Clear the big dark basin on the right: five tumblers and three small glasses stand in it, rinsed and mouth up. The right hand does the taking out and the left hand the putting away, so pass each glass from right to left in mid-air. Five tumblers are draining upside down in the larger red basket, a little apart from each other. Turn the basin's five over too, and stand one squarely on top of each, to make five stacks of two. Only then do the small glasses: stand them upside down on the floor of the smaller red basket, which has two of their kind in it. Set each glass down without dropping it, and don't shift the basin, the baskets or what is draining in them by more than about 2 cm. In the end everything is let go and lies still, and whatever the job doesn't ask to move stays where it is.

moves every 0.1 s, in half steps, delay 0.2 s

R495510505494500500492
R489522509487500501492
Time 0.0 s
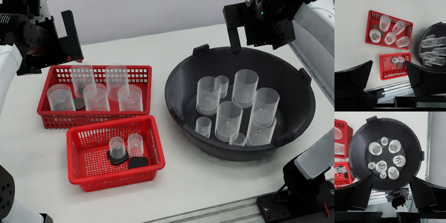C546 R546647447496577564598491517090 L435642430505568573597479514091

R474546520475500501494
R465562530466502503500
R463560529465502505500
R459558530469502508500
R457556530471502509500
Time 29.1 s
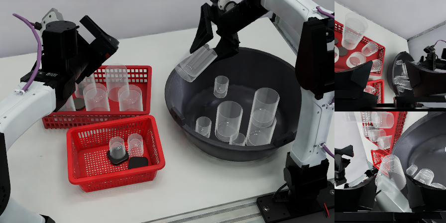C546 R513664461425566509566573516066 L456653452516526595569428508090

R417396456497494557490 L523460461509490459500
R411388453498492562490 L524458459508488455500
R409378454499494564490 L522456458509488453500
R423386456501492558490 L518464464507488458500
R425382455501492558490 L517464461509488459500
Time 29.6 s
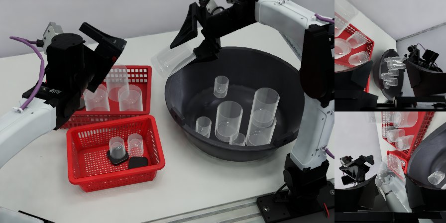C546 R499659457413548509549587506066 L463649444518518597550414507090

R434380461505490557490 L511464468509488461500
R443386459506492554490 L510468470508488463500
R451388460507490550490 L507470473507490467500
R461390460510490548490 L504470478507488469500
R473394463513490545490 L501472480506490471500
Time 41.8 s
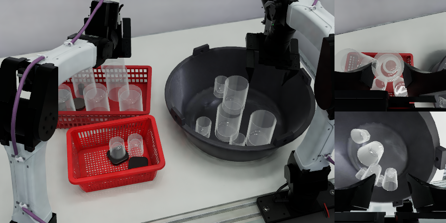C546 R561683458497595531600505492083 L456672483498547588600501502065

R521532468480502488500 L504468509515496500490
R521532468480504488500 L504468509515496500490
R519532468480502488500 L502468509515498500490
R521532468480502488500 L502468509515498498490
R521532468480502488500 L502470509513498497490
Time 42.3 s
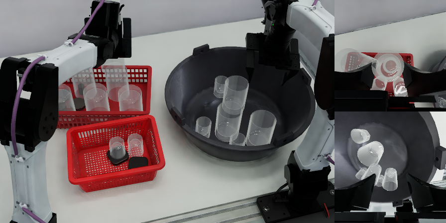C546 R561683458497595531600505492083 L457672483497547588600502502065

R519532468480502488500 L504470509513498497490
R521532468480502488500 L502470509513498497490
R509532475480504488500 L502470509513498497490
R498532483480502488500 L502470509513498497490
R473532499480502488500 L502470509513498497490
R459532514480504488500 L502470509513498497490
R455530521482506489500 L502470509513498497490
R478530506483508487500 L502476507511498499490
R489528501483508487500 L501482502508498500490
R496526501483508485500 L500486500
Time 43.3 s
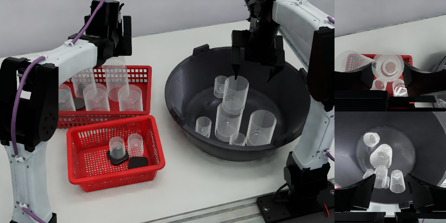C546 R550684463496595530600506494083 L457670485497543590600501502065

R493528502483506485500 L501490498
R495532496481506485500 L499492496
R501534488479506484500 L499492496
R506532487479506484500 L499492496
R508532486479506484500 L499492496
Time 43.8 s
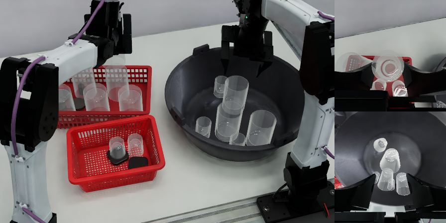C546 R545683467495595531600507493083 L457670485497542591600501503065

R510534486480504482500 L499492496
R510534486480504482500 L499492496
R513534483482504483500 L499494496
R518534480482504483500 L501492496
R523534477482504483500 L501490496
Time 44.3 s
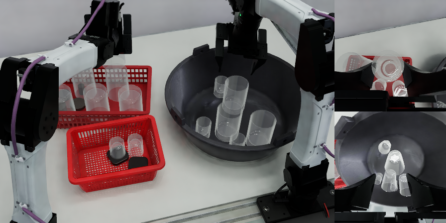C546 R541683469495595531599507493083 L457670485497542591600501503065

R525534478482504483500 L501488498
R525534478482504483500 L501488498
R525534478482504483500 L499488498
R522532479481504485500 L499488498
R520526481485504488500 L499488498
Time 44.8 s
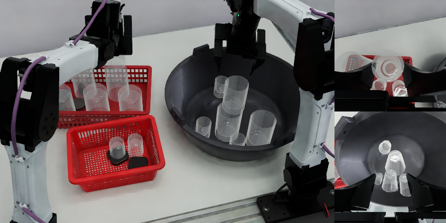C546 R542684469497596529600505492083 L457670485497542591600501503065

R517524482485502488500 L499488498
R517522482487502488500 L499488498
R517522482487502488500 L499488498
R517520484487502488500 L499486498
R517520484486502490500 L500486500
R517520484486502490500 L500488500
R517522484486502490500 L500492500
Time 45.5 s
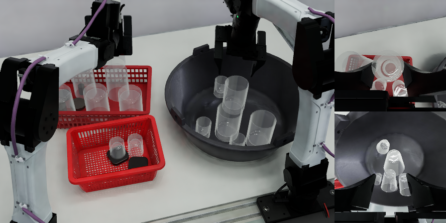C546 R542684469498596528600504491083 L457670485497542591600501503065

R517522484486502490500 L500494500
R517522484486502490500 L500494500
R517522484486502490500 L500494500
R517522484486502490500 L500494500
R516520486488502491500 L500494500
R513512489492502492500 L500494500
R510502494 L500494500
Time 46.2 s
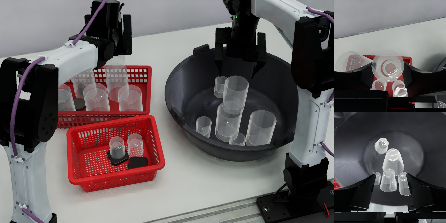C546 R543687467501597524600501491083 L457670485497542591600501503065

R507498496 L500496500
R505498497
hold
hold
hold
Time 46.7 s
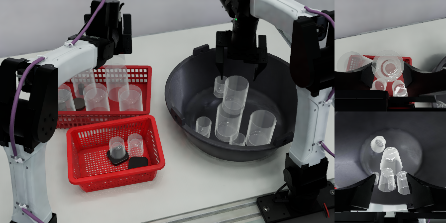C546 R544687467503597522600499491083 L457669485497541591600501503065

R502506501 L502504501
R501514502 L502508499
R499532502 L503518497502500501490
R499548502 L504526495
R499552502 L504528495
R499552502 L502522499502500501490
R498544506 L501514502
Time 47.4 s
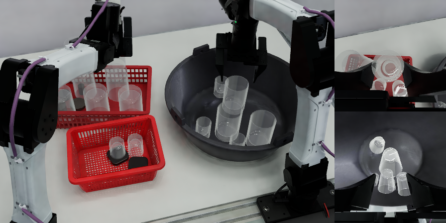C546 R544691466504598522600499490083 L457672483496541591600502503065

R499542504 L501514504
R499538504 L501516504
R499536504 L501516502502500501490
R499532502 L501518502
R500532500 L502522501
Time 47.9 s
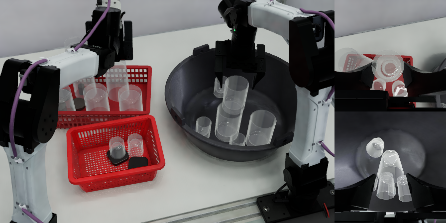C546 R544695467503597522600499490083 L457673484496539592600501503065

R501534498 L501522502
R501532498 L501522502
R501526498 L501520502
R501520498 L502520501
R501518498 L502520501
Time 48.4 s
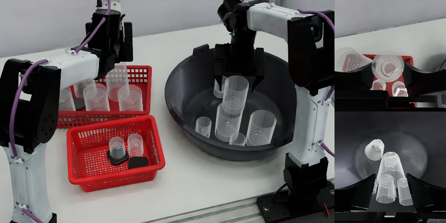C546 R544698467503597523600499490083 L457674484496538592600501503065

R501516498 L500520500
R501516496 L502520501
R501516496 L502520501
R501516496 L500520500
R501516496 L502520501
R501516496 L500520500
R501516496 L502520501
R501516496 L502520501
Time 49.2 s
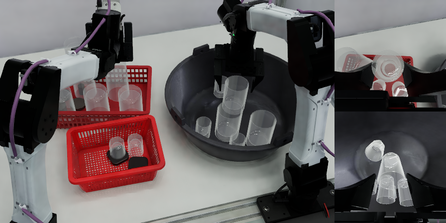C546 R544699467503597523600499490083 L457674484496538593600501504065

R501510496 L502520501
R501506498 L500520500
L500520500
L502520501
L502520501
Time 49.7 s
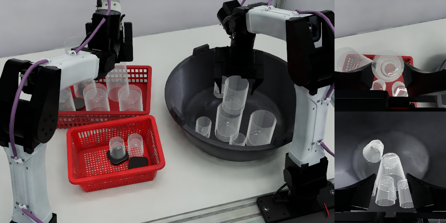C546 R544701467503597522600499490083 L457674484496538593600501504065

L502518501
L502518501
L500518500
L500518500
L500520500
L500518500
L499518502
L499518502
L501518502
L503526505
L504534509
L504534509
L504536507
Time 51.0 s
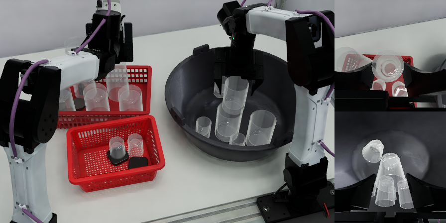C546 R544701467503597522600499490083 L457674484497537593600501503065

R500498500502500501460 L503540505494500500527
R500498500502500501460 L503542505493500502527
R499496502502500501460 L503542505493500502526
R499496502502500501460 L501552498489500503500
R499496502502500501460 L501562496484500504500
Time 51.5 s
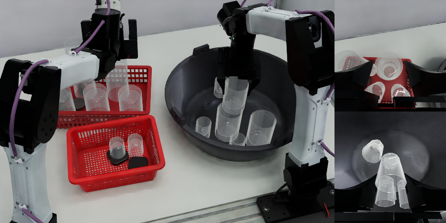C546 R544701467503597522600499490066 L458671485497532595600499504090

R499496502502500501460 L500564494482502505500
L500568492480502505500
R499482502 L500556485480502505500
R499470502 L501544482480502505500
R498432501500498508490 L501510467480502505500
R494394500500498515490 L502478455480502505500
R478354498502496532490 L503454445481500501500
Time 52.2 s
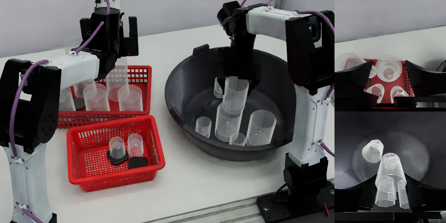C546 R544701466504598521600498490066 L458670486497531595600499504090

R461334491502492546490 L503440443485500496500
R451348476498490553490 L503464445485500486500
R439368465495488555490 L505502445482500476500
R438402460495488548490 L506534454478500473500
R427418457494488552490 L512552447477500465500
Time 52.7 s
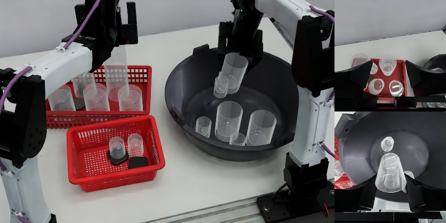C546 R538678468485596524598518492066 L458651477498527596600493504090

R415420462496488559490 L516560442475502456500
R428428474500492552490 L515562452475504464500
R420422474501492556490 L518548449478504459500
R412420474504490561490 L521540448481504455500
R421432478504492553490 L516552457478504465500
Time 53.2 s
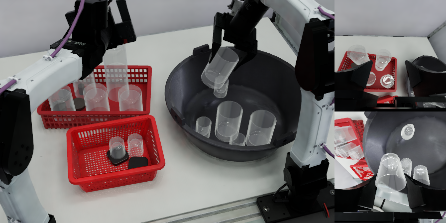C546 R530671462464591518592538493066 L460648469504526597596471504090

R414428474503490559490 L518542455482504460500
R405422474503488563490 L520532456485502455500
R420430480504490555490 L519544462483504462500
R413420478504488561490 L520536458484504458500
R407410477505488566490 L524526459488504453500
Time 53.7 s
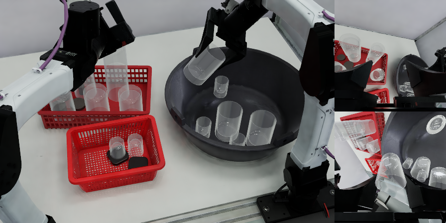C546 R518666459443581517581558493066 L461647460510525596586449504090

R422418481505488557490 L522536467485504463500
R416410475506486562490 L523532461484504458500
R409402475506486568490 L526526457486504453500
R425412477507486558490 L524540465485506463500
R418402473507484564490 L526536459484506458500
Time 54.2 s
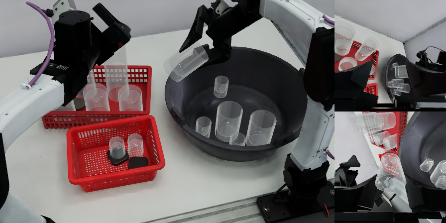C546 R507661456427566516566575493066 L462643453515518597571430502090

R414390474510484569490 L528528460487506455500
R432402477510486561490 L525538470485506465500
R429394472512482563490 L524534465486506461500
R432388475514482562490 L523530469486504461500
R437392474515484560490 L522538471483504464500
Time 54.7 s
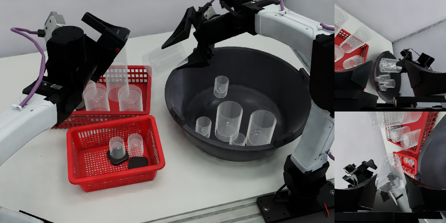C546 R495656453413547514546588491066 L464640445519511598552415499090

R444394470515482560490 L523536469483504464500
R454396473515482558490 L519534474485502465500
R463398475518484557490 L517540476484502469500
R473404478520484549490 L514544485482502474500
R481414478519484543490 L511544491484500477500
